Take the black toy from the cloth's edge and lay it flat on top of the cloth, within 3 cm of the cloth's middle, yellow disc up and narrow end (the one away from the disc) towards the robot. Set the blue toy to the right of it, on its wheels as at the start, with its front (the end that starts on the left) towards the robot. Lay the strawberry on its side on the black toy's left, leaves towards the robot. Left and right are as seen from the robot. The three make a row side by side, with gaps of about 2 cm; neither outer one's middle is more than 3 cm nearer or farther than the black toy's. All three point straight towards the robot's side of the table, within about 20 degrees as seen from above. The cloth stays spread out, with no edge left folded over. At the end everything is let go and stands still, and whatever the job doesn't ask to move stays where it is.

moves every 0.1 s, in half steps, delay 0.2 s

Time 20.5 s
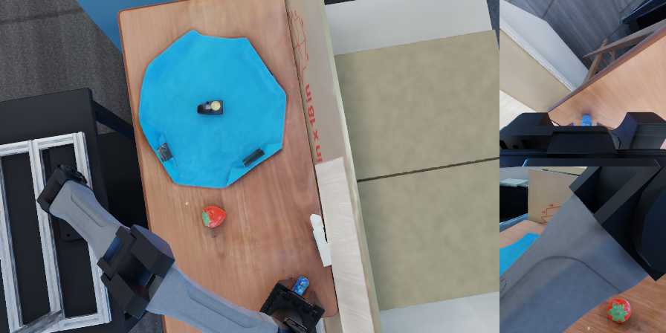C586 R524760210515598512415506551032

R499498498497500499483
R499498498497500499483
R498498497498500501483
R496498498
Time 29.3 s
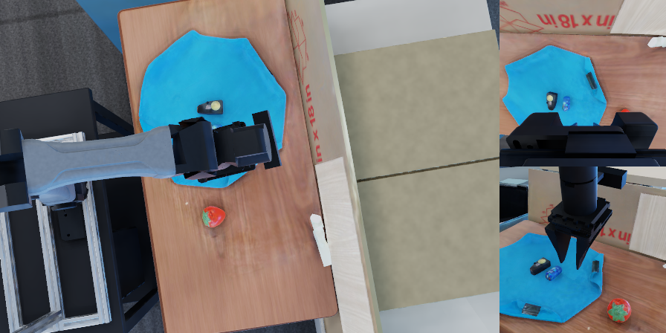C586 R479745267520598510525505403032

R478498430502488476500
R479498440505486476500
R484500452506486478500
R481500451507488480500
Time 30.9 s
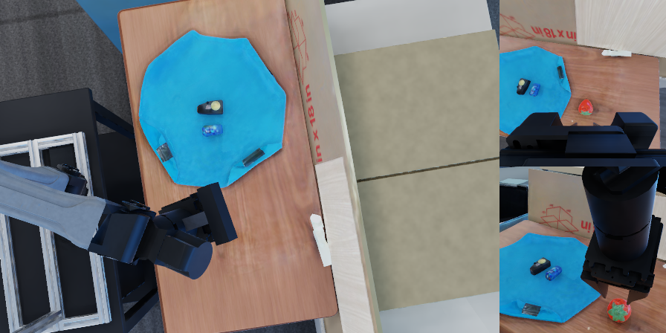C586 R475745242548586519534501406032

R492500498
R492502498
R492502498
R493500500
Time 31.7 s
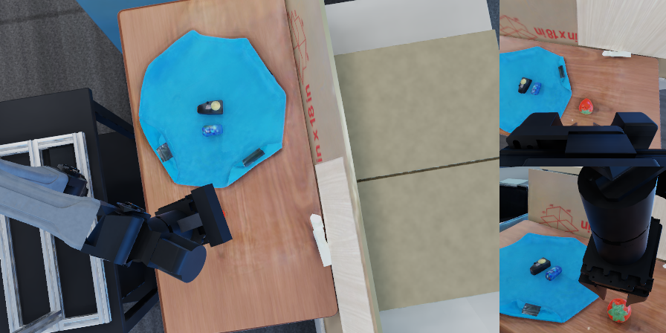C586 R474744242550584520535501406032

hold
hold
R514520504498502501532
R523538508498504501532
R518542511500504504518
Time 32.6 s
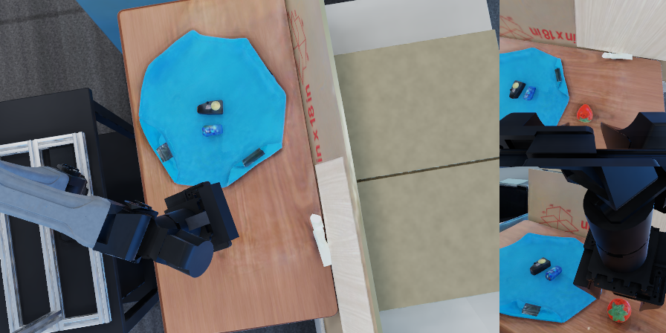C586 R479750243553583519535500406064

R505532509501506509500
R504528507500504507500
R503526505500504507500
R503526505498504508500
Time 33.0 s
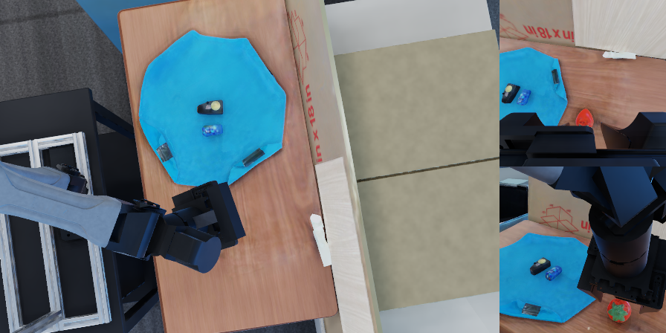C586 R481754243553583519534500406064

R504528507499504510500
R501524506499504510500
R498520504500504507500
R497514502500504507500
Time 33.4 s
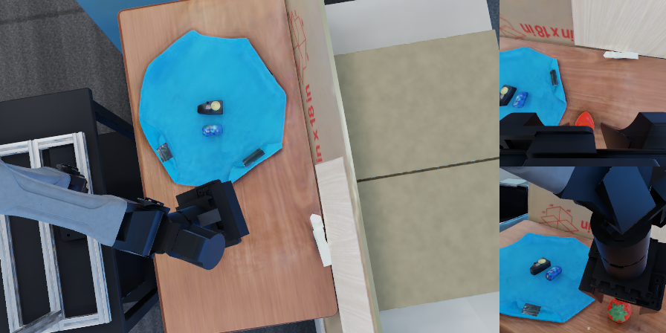C586 R482756244552583519534500406064

R498512504500504507500
R499510503499504505500
R499510503499504505500
R498508501
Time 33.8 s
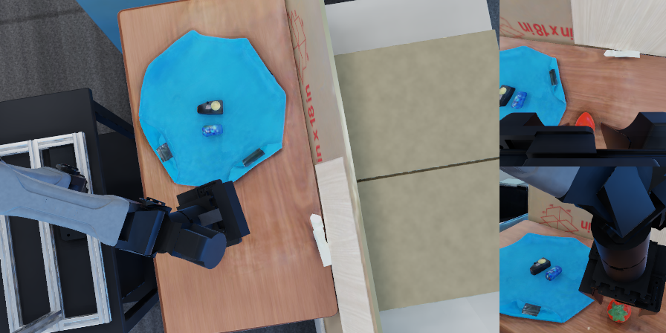C586 R482757244552584519533501406064

R498506501
hold
hold
hold
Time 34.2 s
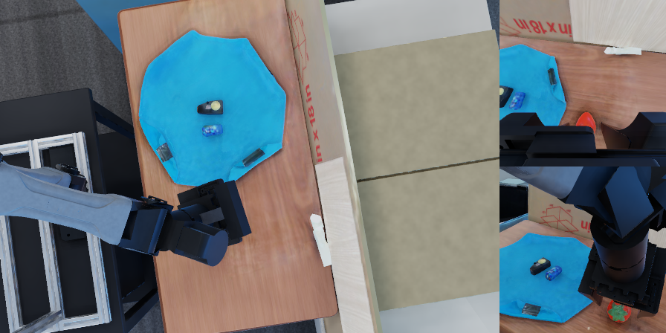C586 R481757244550585517532501405064

hold
R500500500500498500494
R500502500500498500494
R500500500500498500488
R500500500500498500488
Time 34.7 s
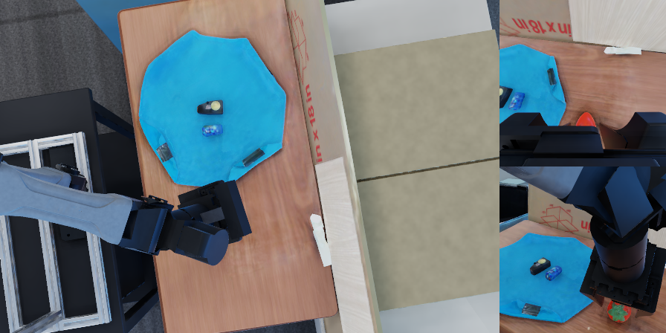C586 R482758244550585517531501405057

R500500500500498500488
R500500500500498500488
R500500500500498500488
R500498500500498500488
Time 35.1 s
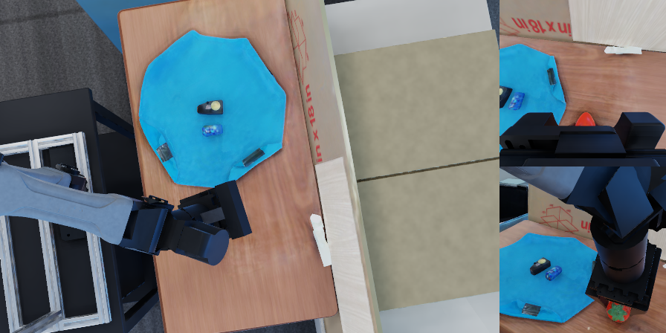C586 R482758244550585517531501405037

R500498500500498500488
R500498500500500500488
R500500500500500500488
R500498500500500500494
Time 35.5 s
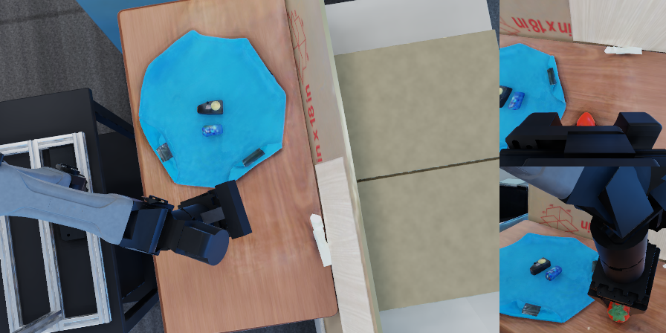C586 R482758244550585517532500405033

R500498500500500500494
R500498500500500500494
R500498500500500500504
hold
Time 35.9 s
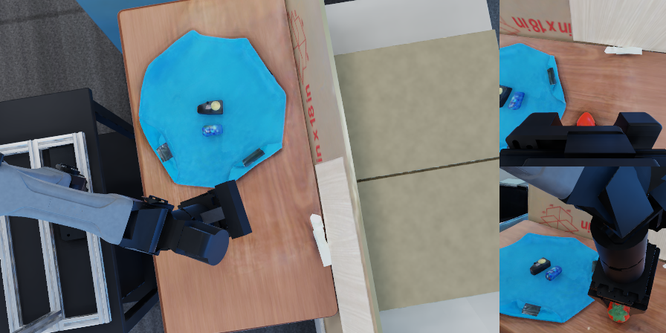C586 R482758244550585517532500405033

hold
R501472506500500493500
R502446511498502485500
R502416543497504483500
R510394573496506481500
R511416586498512489500
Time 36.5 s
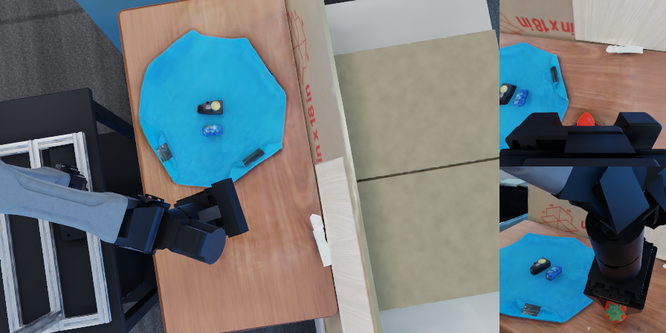C586 R479754247551584518533500406033

R516440576500518493500
R509466571502524499500
R506476547500524500500
R511474551501524497500
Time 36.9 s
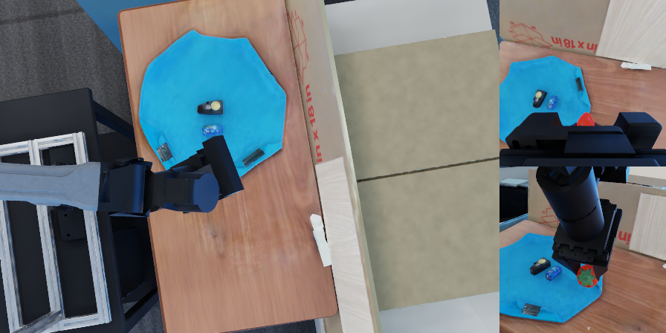C586 R478746263550584519536500407033

R513474559501522497500
R511476575502520499500
R513478555502520499500
R515478554501522495500
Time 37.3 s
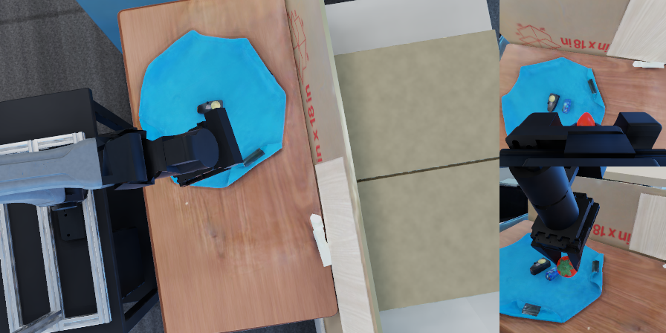C586 R477746275548586517533500406033

R515478563502522492500
R512476581502520492500
R516476560504520491500
R516476560504522491500
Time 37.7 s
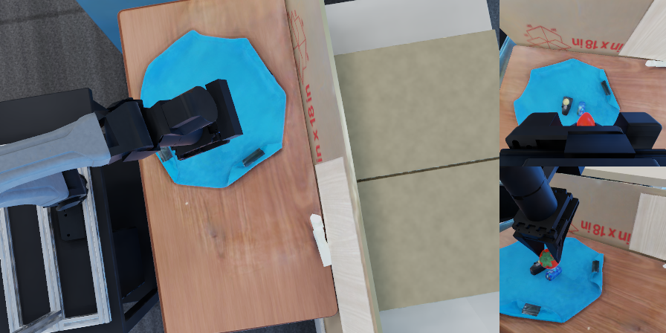C586 R476746286547587514530500405033

R516478567504522491500
R514478584504520491500
R515478565504518491500
R516494560504518491500
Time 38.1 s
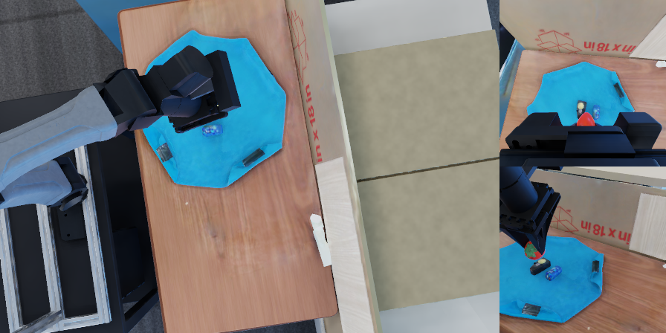C586 R475745297547587512526499404033

R515508558504518491500
R514516564504516491500
R516506551506514490500
R520504535507514489500
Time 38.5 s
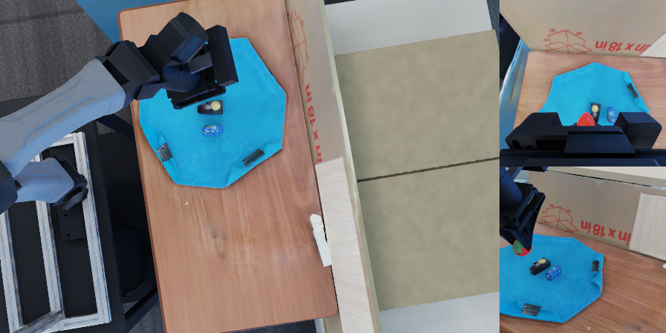C586 R474749306547588509523497403033

R524504525507512489500
R520512519507510492500
R511518512504506495500
R505520509502506496500
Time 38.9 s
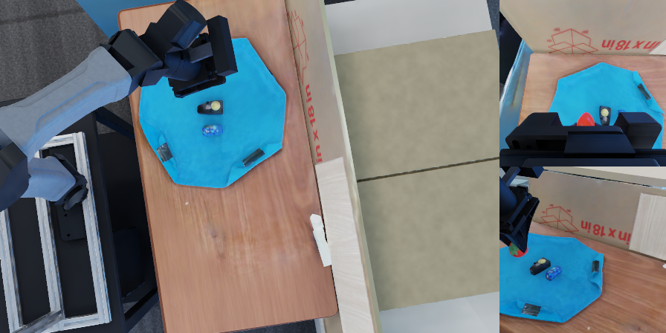C586 R476752310550586509519499402033

R499522503
R498524501
R500524500
R500524500
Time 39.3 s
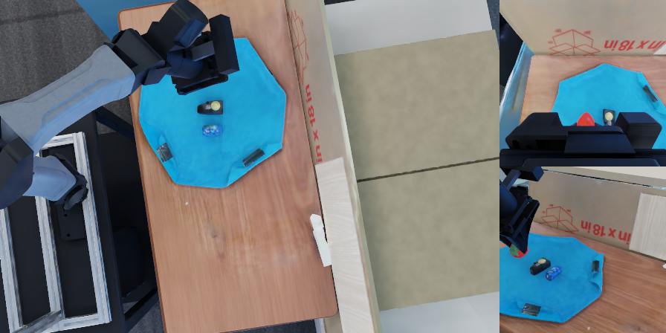C586 R477754311551585510519500402033

R499522498
R499516498
R501510497
R502506499
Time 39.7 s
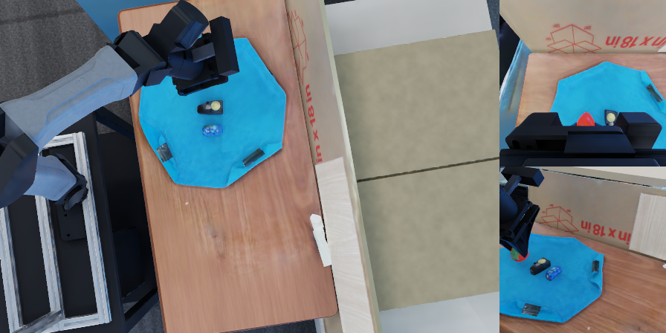C586 R476756311551586509519500402033

R502506499
R502506499
R502506499
R500506500
R500504500
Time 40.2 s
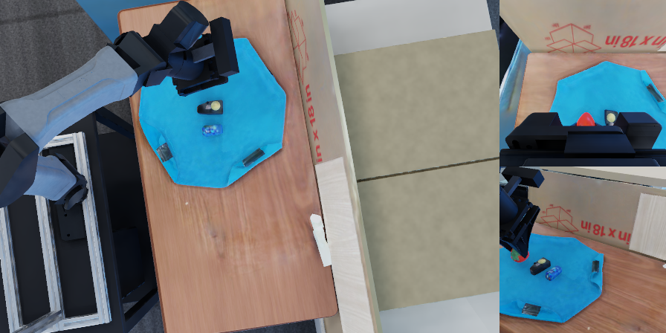C586 R477757311552585509518500402033

hold
hold
hold
R500500500500500500523
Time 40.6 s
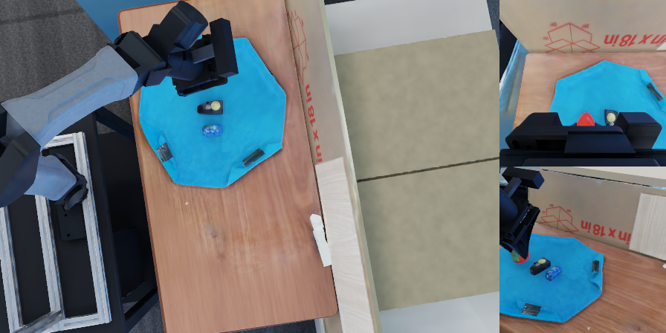C586 R477757311552585508517499401033

R500500500500500500523
R500500500500500500515
hold
hold
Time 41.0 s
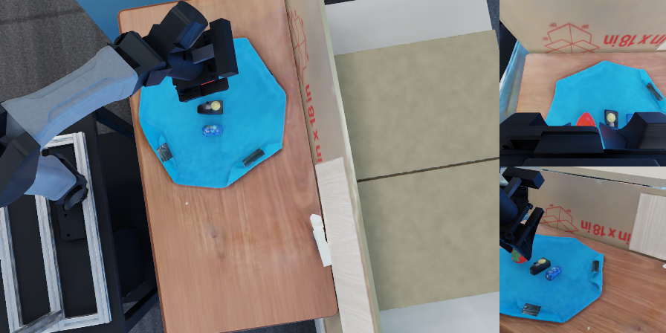C586 R477757311552585508517499401056

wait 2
R495476499504500495500
R490450499507500489500
R477410497508500491500
R473374497507500492500
R485370506504500495500
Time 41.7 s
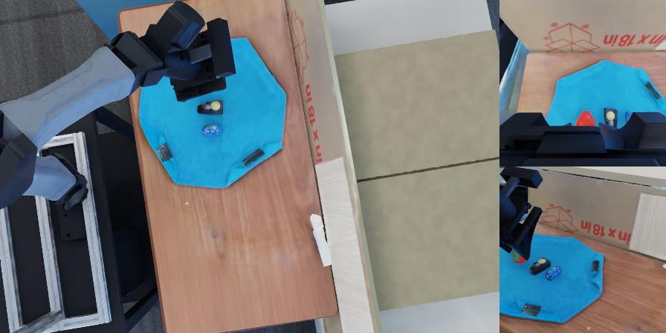C586 R474754310552585508517498402056

R503372521509502495500
R508410518510502494500
R509444516509502492500
R506466510508500493500
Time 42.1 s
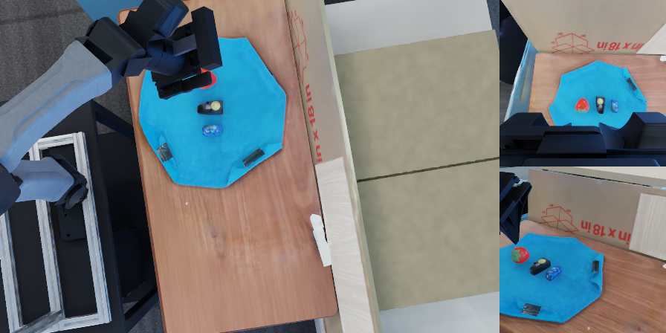C586 R470739309550587506517496402056

R507468508506500494500
R507468508506500494500
R508468509508500493500
R509470508508500493500
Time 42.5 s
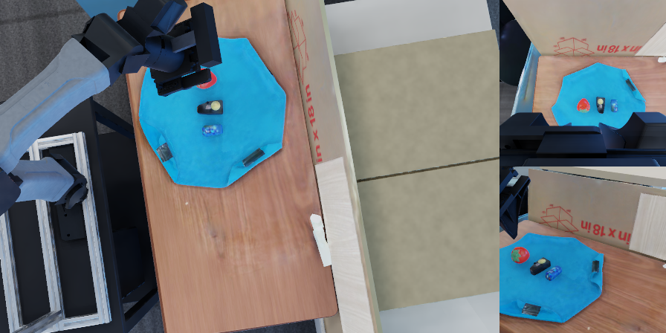C586 R470739309550587506517496402056

R505478504505500497500
R504484502
R500492500
hold
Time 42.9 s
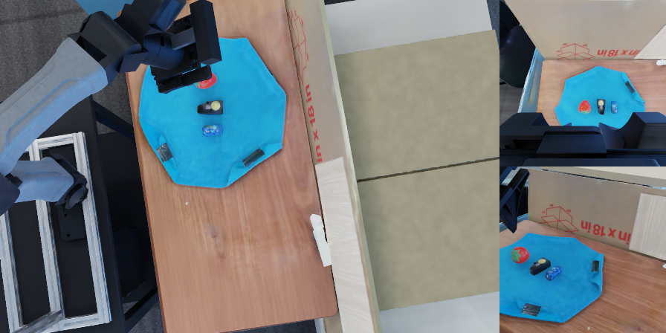C586 R471735311552585508517499402056

hold
hold
hold
hold
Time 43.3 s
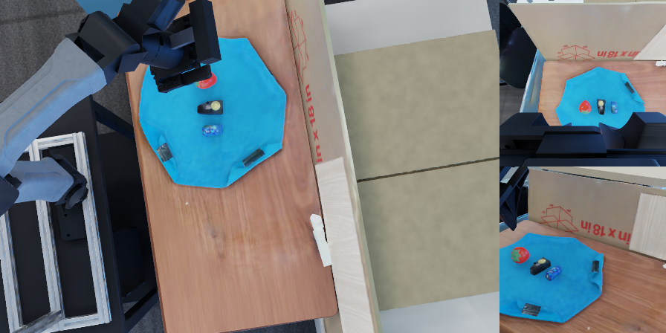C586 R471735311552585508517499402056

hold
hold
hold
hold
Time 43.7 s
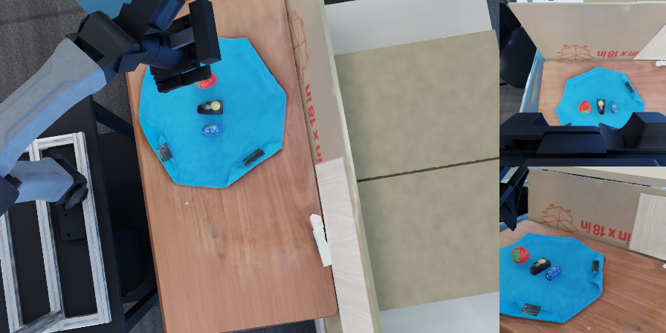C586 R471735310552585508517499402056

hold
hold
hold
hold
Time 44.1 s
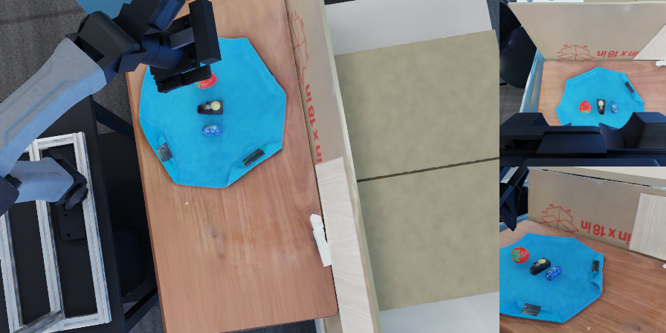C586 R471735311552585508517499402056

hold
hold
hold
hold
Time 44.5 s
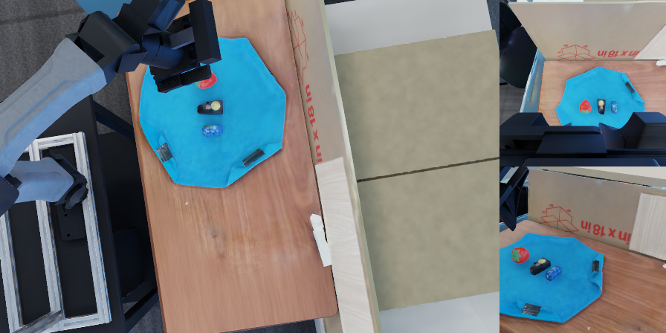C586 R471735311552585508517499402056

done
